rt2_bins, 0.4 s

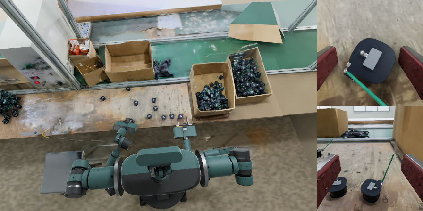R 353 -194 94, 100 0 -10, 0 -100 -1, 58. L 398 200 21, 64 -19 -74, -28 -96 0, 58. Camera -18 -1 1257, 39 -2 -92, -9 -100 -1

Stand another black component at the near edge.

0 128 128 128 128 128 128 86 122 124 164 128 128 128 82
